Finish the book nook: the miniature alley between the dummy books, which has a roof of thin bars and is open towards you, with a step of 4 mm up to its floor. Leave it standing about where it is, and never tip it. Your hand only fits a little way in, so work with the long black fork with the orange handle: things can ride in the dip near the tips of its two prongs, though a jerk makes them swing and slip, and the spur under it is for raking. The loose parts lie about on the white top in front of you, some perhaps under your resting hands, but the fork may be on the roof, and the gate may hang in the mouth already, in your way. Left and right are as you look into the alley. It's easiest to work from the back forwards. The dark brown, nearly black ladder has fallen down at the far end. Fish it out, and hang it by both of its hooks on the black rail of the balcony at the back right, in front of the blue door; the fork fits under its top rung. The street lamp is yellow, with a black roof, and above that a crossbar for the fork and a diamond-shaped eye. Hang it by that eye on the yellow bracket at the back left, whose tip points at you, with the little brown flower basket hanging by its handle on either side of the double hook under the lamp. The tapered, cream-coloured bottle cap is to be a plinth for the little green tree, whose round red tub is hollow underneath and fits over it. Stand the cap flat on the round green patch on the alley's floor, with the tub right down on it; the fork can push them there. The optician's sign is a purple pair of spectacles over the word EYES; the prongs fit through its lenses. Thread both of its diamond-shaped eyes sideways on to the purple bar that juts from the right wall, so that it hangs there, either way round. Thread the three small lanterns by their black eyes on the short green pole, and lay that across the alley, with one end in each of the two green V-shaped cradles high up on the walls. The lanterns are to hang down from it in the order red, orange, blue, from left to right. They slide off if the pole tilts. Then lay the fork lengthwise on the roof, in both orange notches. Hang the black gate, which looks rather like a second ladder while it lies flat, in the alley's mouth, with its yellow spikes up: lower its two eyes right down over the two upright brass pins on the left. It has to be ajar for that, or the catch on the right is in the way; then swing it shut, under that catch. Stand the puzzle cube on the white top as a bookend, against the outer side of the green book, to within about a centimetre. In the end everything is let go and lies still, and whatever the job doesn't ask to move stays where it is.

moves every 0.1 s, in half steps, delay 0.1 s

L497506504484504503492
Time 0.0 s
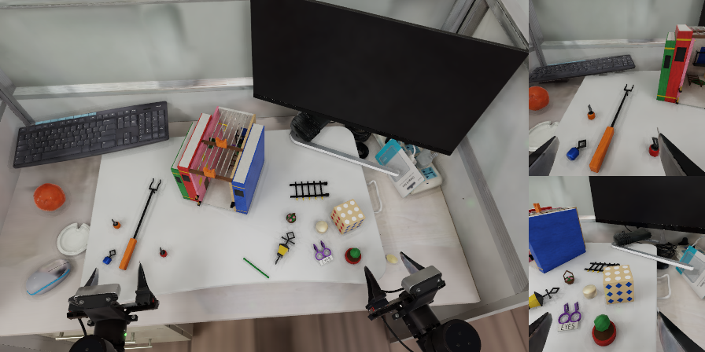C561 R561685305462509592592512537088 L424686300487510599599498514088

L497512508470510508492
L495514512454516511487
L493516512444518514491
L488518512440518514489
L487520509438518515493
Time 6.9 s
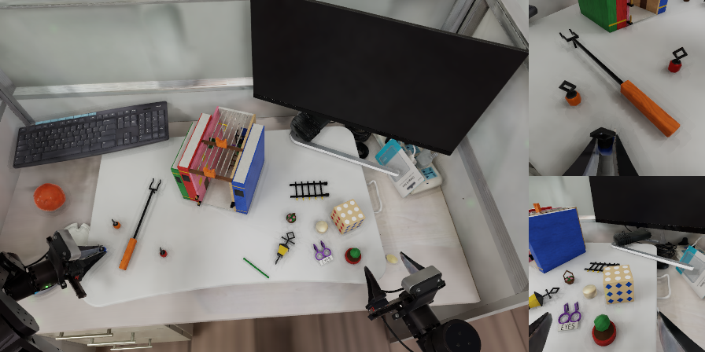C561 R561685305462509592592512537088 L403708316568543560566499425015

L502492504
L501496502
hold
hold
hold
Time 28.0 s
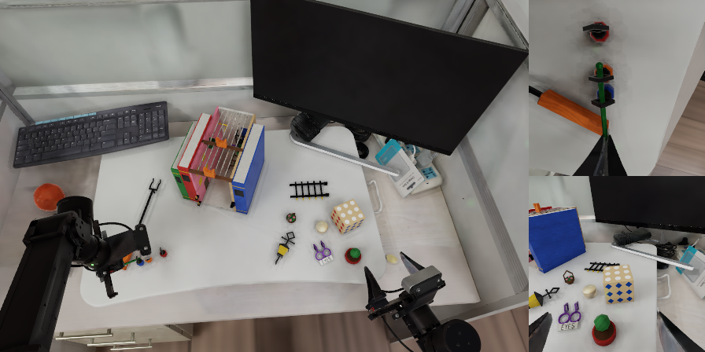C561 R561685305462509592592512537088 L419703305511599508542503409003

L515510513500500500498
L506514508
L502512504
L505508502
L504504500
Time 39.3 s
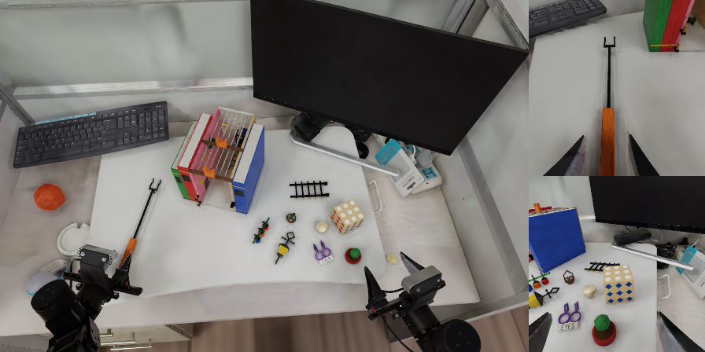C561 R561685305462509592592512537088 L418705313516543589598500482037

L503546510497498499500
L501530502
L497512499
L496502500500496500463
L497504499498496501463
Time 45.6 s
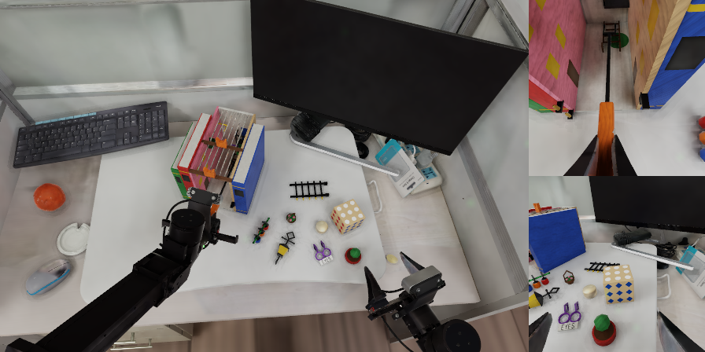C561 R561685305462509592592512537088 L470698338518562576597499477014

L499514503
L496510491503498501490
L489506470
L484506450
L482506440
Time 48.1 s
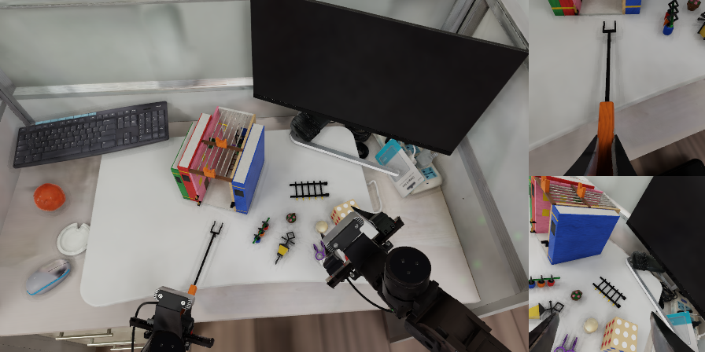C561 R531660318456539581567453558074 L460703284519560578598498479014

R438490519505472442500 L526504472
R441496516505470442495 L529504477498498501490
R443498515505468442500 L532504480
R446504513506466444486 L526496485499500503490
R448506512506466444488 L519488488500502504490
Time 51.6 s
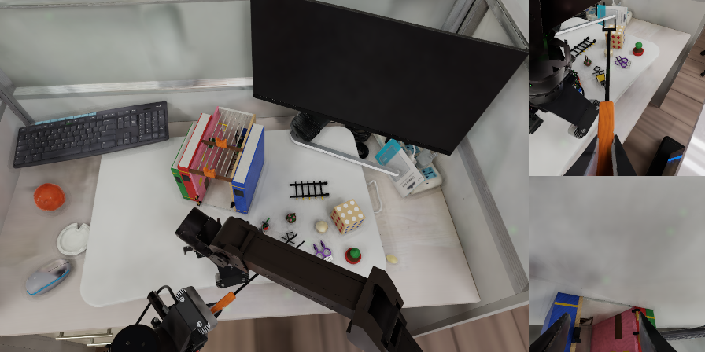C561 R475702325489588547403500477057 L479669277564551558567500426014

hold
L497504484489488505490
L496506469478476511490
L496508455469466518490
L496510451467464523490
R512486505 L504510445465464528490
R522474509497502499500 L507510441464464531490
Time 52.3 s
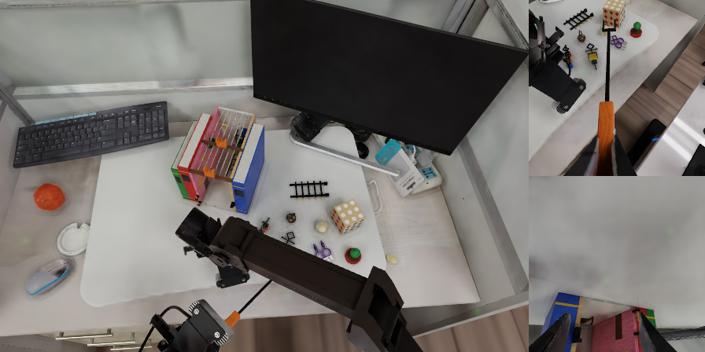C561 R475702325489588547403500477057 L483668266550568554577494436014

R547446519496502497500 L497522462470462530490
R564428526494504496500 L485532483477462531490
R579408533492504497500 L454544529500474518490
R583404533490504498500 L432552565520484504490
R593418521496504502500 L416552588532488497490
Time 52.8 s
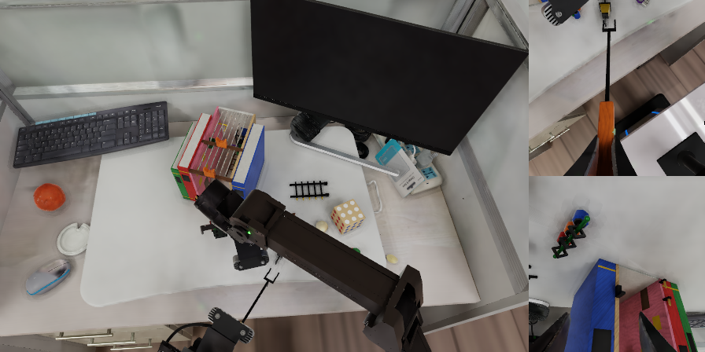C561 R490683332493589545402502481057 L480676265525582551590500457014

R601434510502504504500 L421552593534490497490
R604458498509504505500 L423552594532490497490
R603474492514506506500 L429550591532490497490
R600484486516504505500 L441546589527492496490
R601482488516504505500 L448544588524490495490
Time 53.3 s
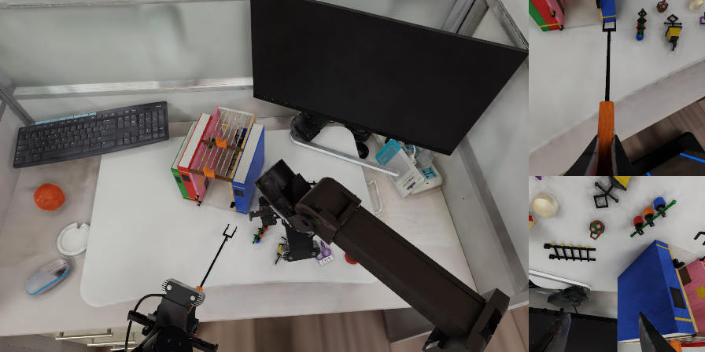C561 R516673330493586550401501486057 L461690286521567571595502470014

R578488491511504504500 L482528600519494493490
R555494493506506504500 L510516611513498494490
R523500497 L520512590504498494490
R505500502 L510516560498494496490
R496502504 L503508528
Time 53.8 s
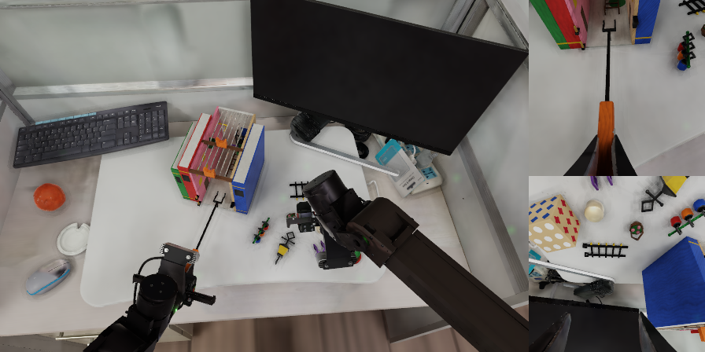C561 R529671328494583555401500489057 L460697307518563576597501476014

R496502504 L500502509
R496502504
R497502504
R497502504
R496504502
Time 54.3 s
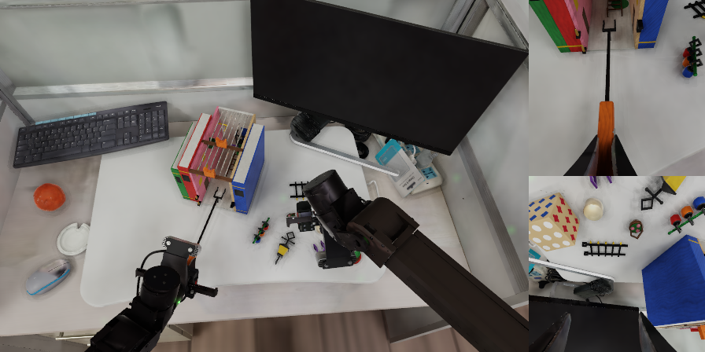C561 R529671328494583555401500490057 L459697308517563576597501477014

hold
hold
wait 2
L505498520
L513496540
L526492570
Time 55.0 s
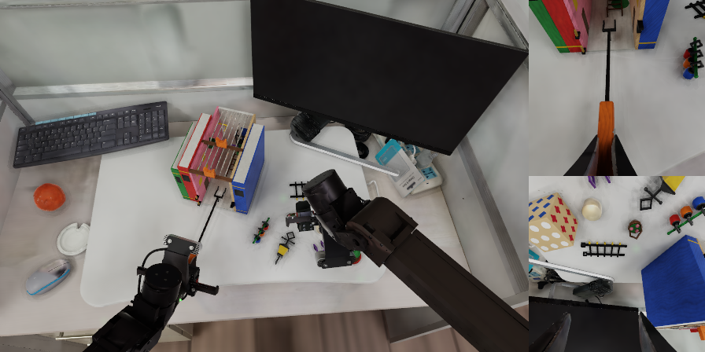C561 R529671329493583555401499489057 L460697310517564575597500478014

L533490589
L535492599
L534494597503502501490
L527500578
L520506559
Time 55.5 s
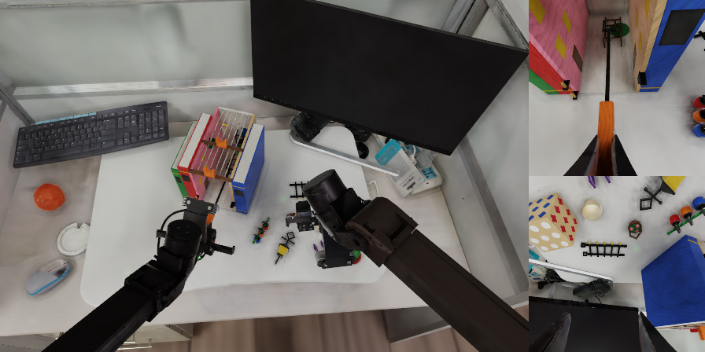C561 R529671329493583555401499489057 L468696332516564575598501478014

L510520529
L502528508500502500490
L499520498
L499510498
hold
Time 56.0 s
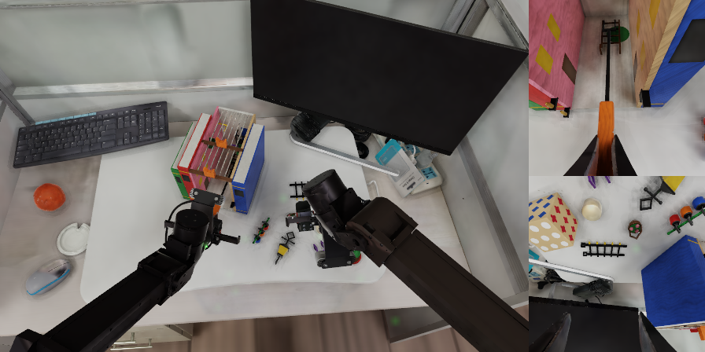C561 R529671329493583555401499489057 L469700336517564575598500478014

hold
hold
hold
hold
hold
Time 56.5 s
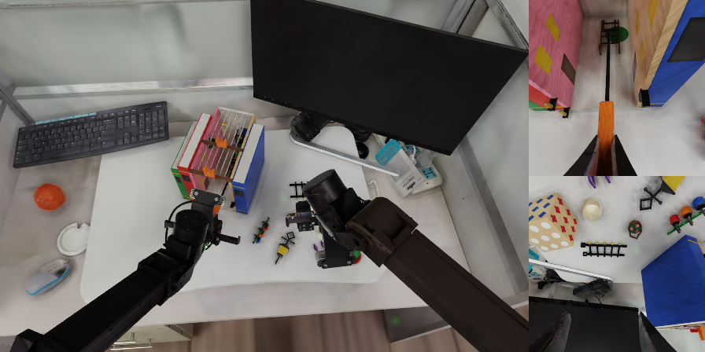C561 R528671329493583555401499489057 L469700336517564575597501477014

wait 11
L496502488
L494506479
L488506457
L485506443
L484506436
L482504437496498502490
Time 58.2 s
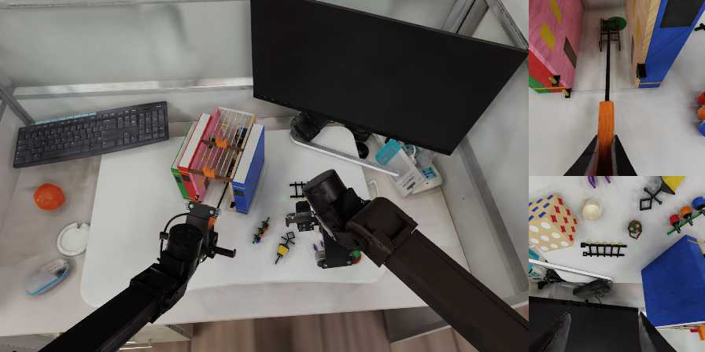C561 R528671329493583555401499489057 L467701326518563576597500476014

L481504438
L481506438
L479506439
L478506437
L480508441496496502490
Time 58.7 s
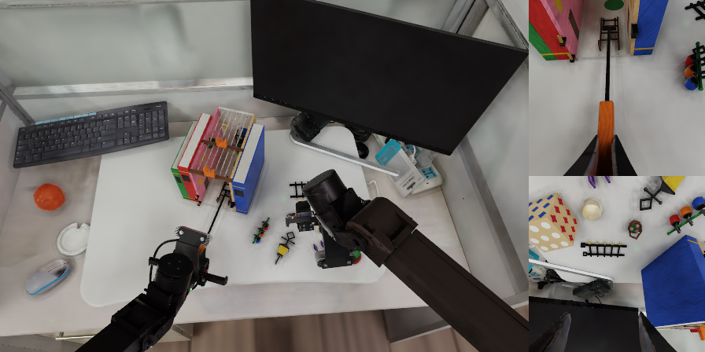C561 R528671329493583555401499489057 L463701312518563575597501476014

L481510443496496502490
L481514449
L482516451496496502490
L483516453496496502490
L481512452495496503490
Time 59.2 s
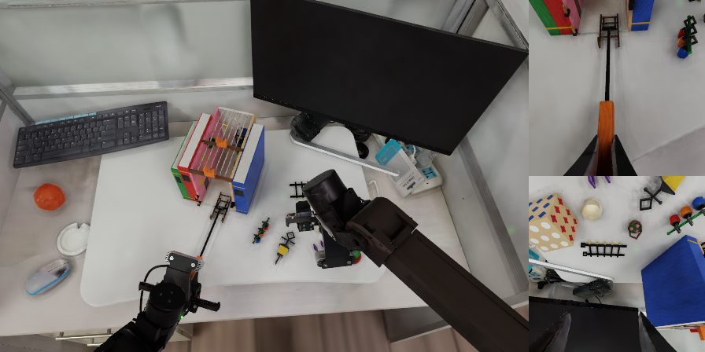C561 R528671329493583555401499489057 L460703301518563575597500476014

L480512450495496503490
L481514447496494504490
L482516446496494504490
L483512448495492503490
L497510453496492500490
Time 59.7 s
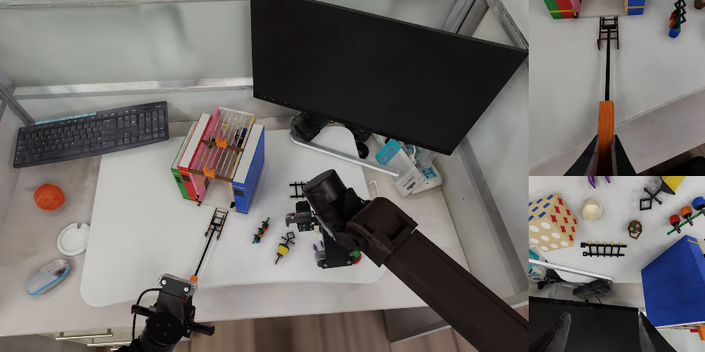C561 R528671329493583555401499489057 L459703289518563576597499477014

L507510456497490499490
L517508463497492499490
L523506469498494501490
L528504475
L531504478498498501490
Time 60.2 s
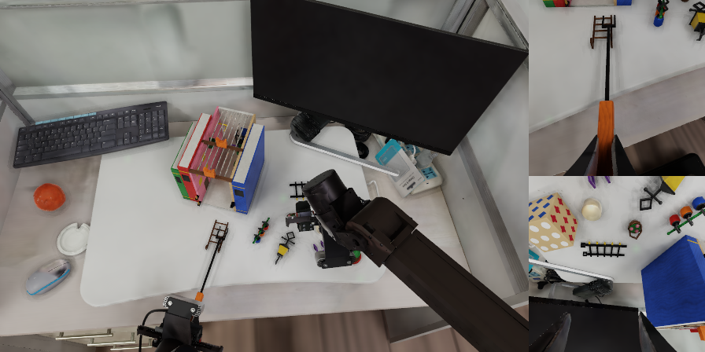C561 R528671329493583555401499489057 L464704281517563576598498479014

L525498483499500503490
L520492486497502504490
L504474494499502507490
L491456500500500509490
L481432498502502508490
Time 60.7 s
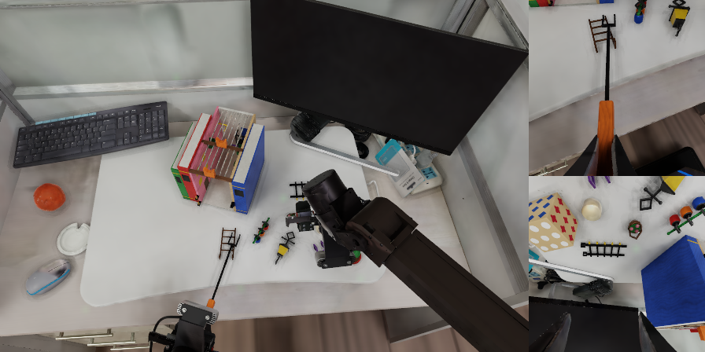C561 R528671329493583555401499489057 L470699278518564574597500477014

L477416489502506508490
R486486507 L497418484508530507490
R471472514497500499500 L517428485515552508490
R437462522496498497500 L533436490516564505490
R414464525494498496500 L540434496516564501490
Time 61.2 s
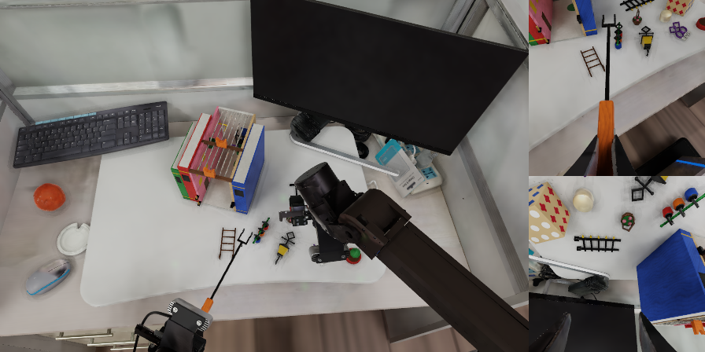C561 R522666332492584554401499488057 L471682275537561570588502452014

R387488520494496496500 L547436501516562497490
R377510514494496496500 L550438502515560495490
R370542504495494498500 L537454506507538492490
R373560496495492498500 L521466510500516491490
R386582485497492499500 L508484507497502495490
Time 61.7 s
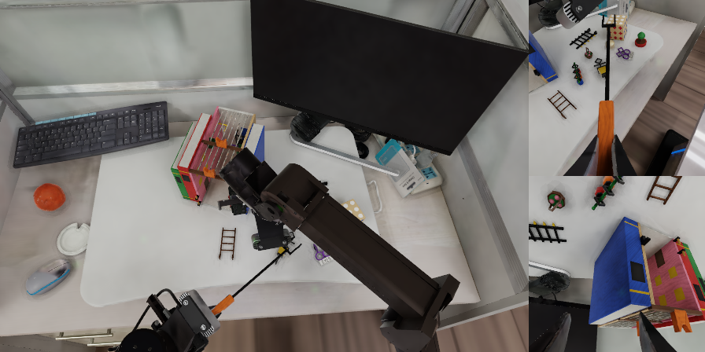C561 R493670335489586550402499482057 L479671276561555558568502427014

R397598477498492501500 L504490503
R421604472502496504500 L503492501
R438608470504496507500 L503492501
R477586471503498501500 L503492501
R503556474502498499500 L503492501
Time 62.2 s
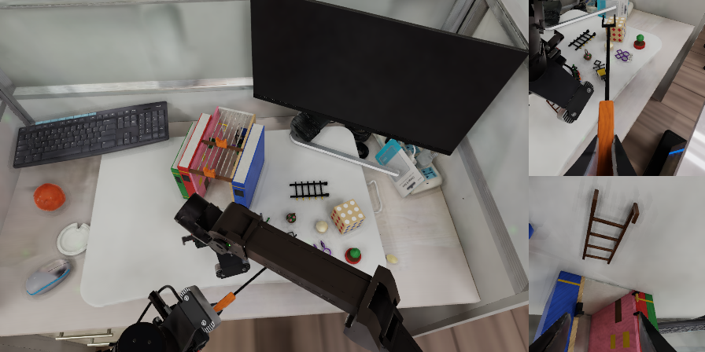C561 R474698327488588546403500475057 L479671277561555557568501426014

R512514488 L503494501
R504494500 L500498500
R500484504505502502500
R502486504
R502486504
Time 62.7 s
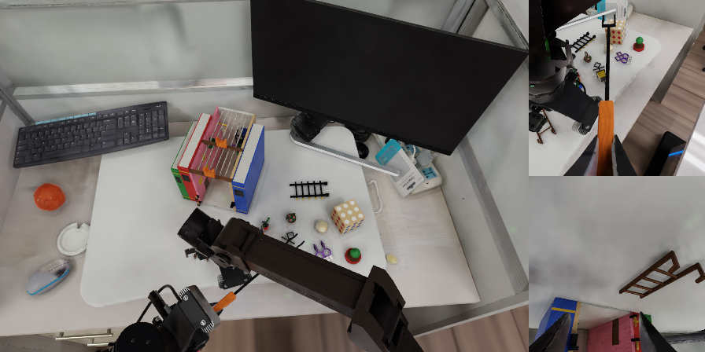C561 R475703324488588546404500474057 L479670277562554557567501426014

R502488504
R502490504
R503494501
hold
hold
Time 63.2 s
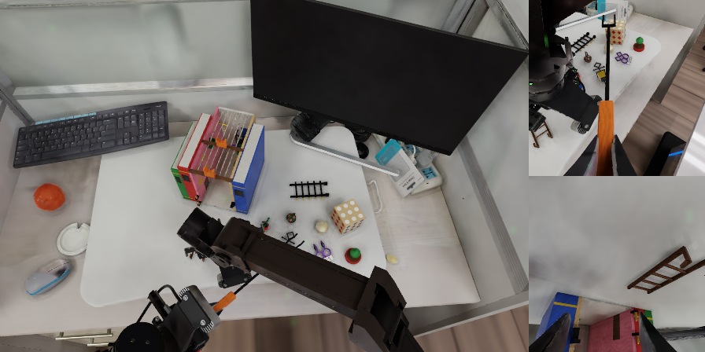C561 R475702325488587547403500474057 L479670277562554557568501426014

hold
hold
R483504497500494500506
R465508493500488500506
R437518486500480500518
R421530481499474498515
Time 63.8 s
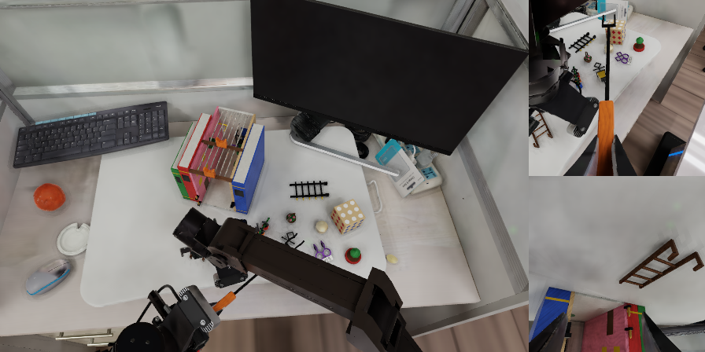C561 R471701325485587548404500471065 L479670277562554557568501426014

R438540484497480499509
R464546491498490501500
R485546501
R490544503
R507530501
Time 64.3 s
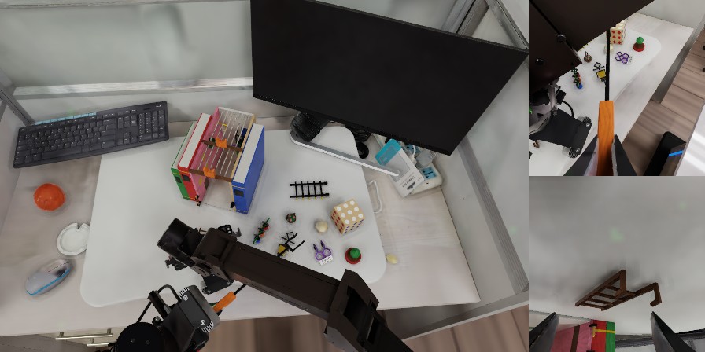C561 R461709322481587546407500462077 L479670277562554557568501426014

R522518500
R534504501
R538504501
R537504502
R537504502
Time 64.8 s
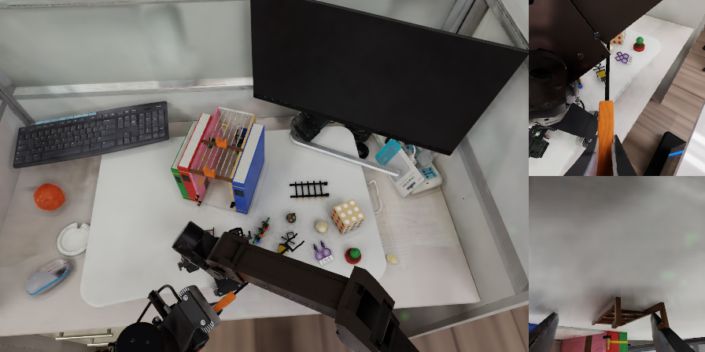C561 R469712322481587546407500463077 L479670277562554557568501426014

R517488498497498499500
R502472499
R489462505495512498479
R485462514494526496479
R477472520496524497488
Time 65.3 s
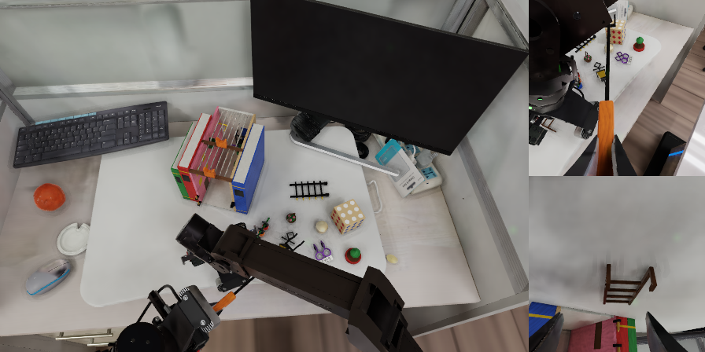C561 R470705324483587547406499466063 L479670277562554557568501426014

R474482520499516498500
R484494512499506498500
R496502504
R502510499
R500510500
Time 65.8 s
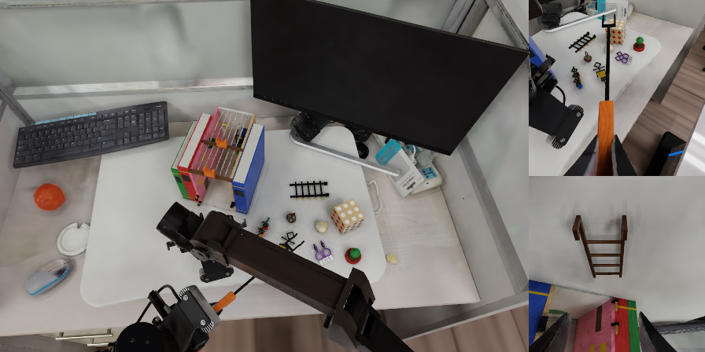C561 R465700327487587548403499475057 L479670277562554557568501426014

R500510500
R500510500
R500508500
R500504500
hold
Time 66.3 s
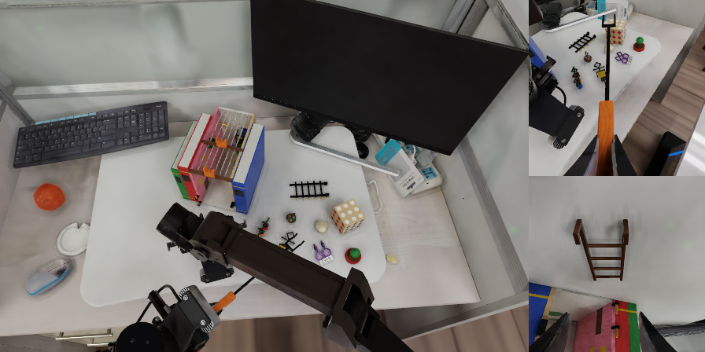C561 R465701327488587547403500475057 L479670277562554557568501426014

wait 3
R497512504
R496524504501500502500
R495540507501498502500
R493546508502496504500
R495538507
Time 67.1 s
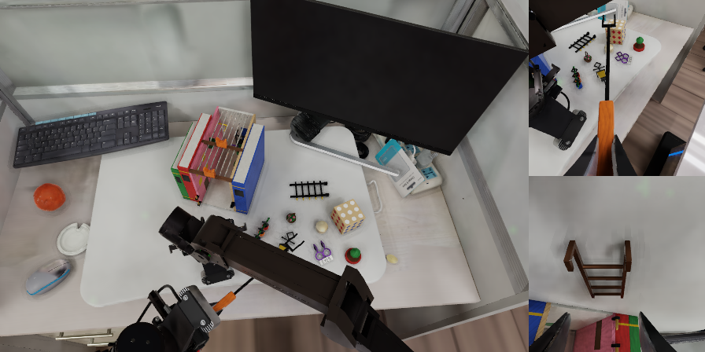C561 R465707328488587547403500475057 L479670277562554557568501426014

R499532503501498502500
R496508502
R499504498
R501504497497498499466
R501504497497498499466
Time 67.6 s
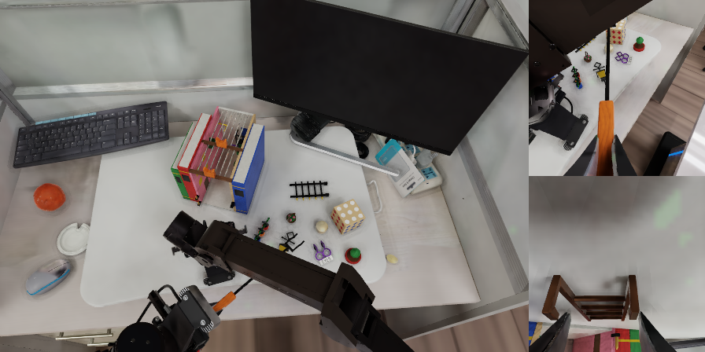C561 R465712329487586549403499475044 L479670277562554557568501426014

R501504497497498499479
R501504497497498499490
R501504497497498499490
R501504497497498499490
R501504497
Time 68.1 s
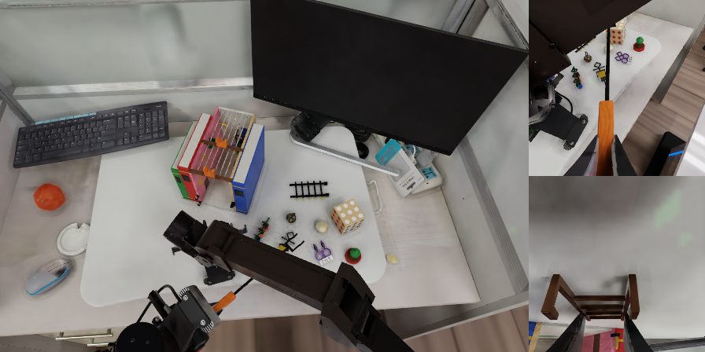C561 R465712329487586549403500474033 L479670277562554557568501426014

R501502497
R501502497
R501502497
R501502497
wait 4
R504484498 L494514501503510501490
R507468496498500496490 L485530501504522503490
R520434495489506501490 L479544499509534505490
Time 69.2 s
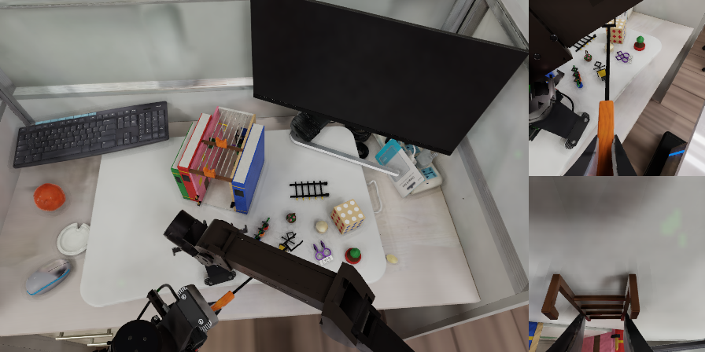C561 R466712328488588546404500474033 L478672278563554556566501425014

R528402497486514507490 L480548496512542505490
R548406498474526515490 L477548503504528500490
R564422499465536519490 L474546511494512496490
R571442499460538522490 L485526505494504496490
R568448498458538523490 L499508498499506498490
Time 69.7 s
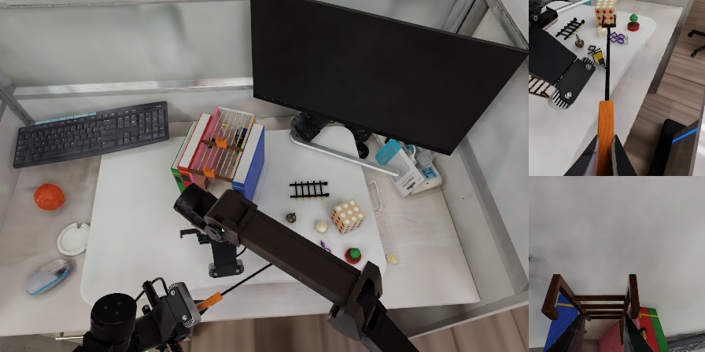C561 R476697326488595528401490490033 L470683280569555547556501417014

R564456495459538525490 L505498493502506499490
R565464492458536523490 L504500496
R563468491460536522490 L503500496
R563470491458536523490
R561474488458536523490
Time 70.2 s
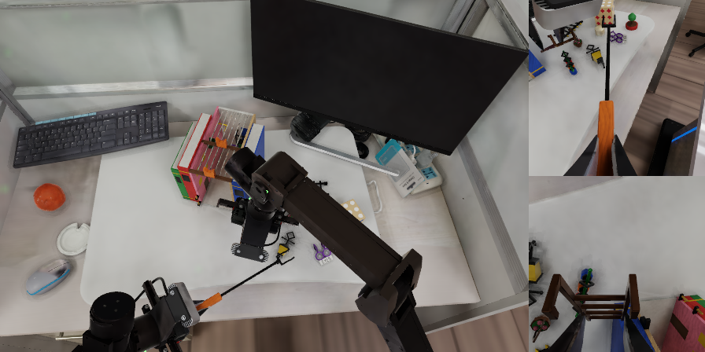C561 R493690324477597497406479525033 L470684280570554546555501416014

R562478485458536523490
R560480486460536522490
R557482485461534524490
R556486483461534524490
R556488483458534523490
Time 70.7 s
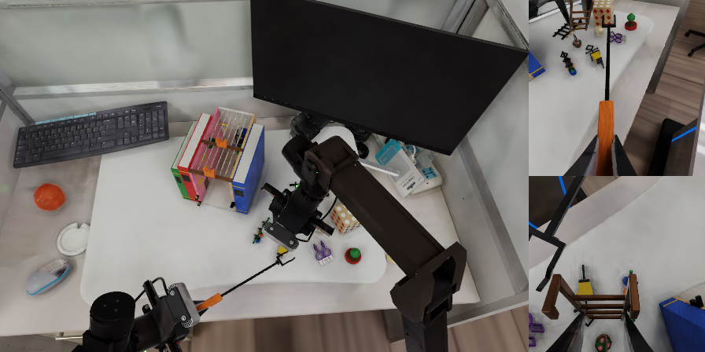C561 R509688320459587473421481558033 L470684280570554546554501416014

R556492483458534523490
R556498482458534523490
R542514477460536522490
R528526475461538519490
R497518475478522513490
